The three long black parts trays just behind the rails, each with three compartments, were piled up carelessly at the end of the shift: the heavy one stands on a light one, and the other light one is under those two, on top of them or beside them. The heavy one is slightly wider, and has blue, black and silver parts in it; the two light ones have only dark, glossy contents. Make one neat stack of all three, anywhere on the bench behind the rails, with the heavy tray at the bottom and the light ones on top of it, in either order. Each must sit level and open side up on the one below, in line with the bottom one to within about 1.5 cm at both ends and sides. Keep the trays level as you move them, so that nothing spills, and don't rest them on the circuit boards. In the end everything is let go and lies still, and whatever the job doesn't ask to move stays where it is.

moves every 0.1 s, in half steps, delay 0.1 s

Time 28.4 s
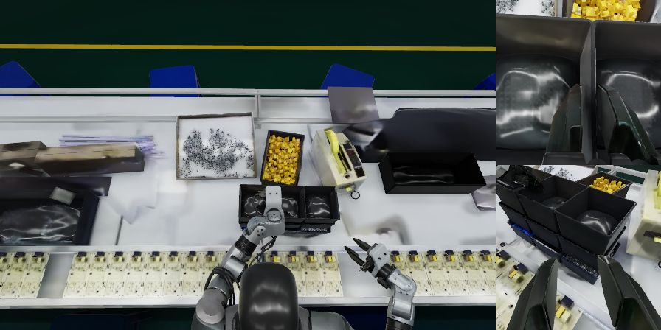C563 R580729293442535574579502561032e588713216 L524744332506571570600492500029e490725274

L493510499
L493510499
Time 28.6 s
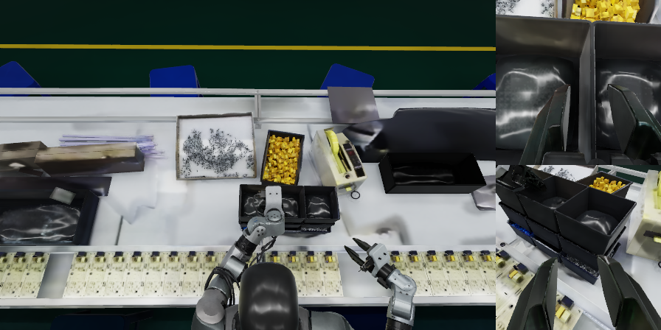C563 R580729293442535574579502561032e588713216 L524744332506571570600492500031e490725274

L493510499
L493510499
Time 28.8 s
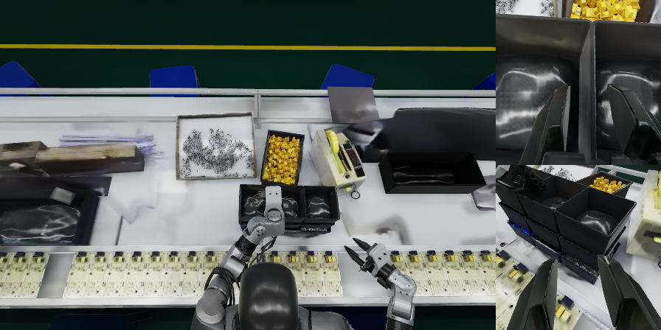C563 R580729293442535574579502561032e588713216 L524744332506571570600492500031e490725274

L495488498
L497466499
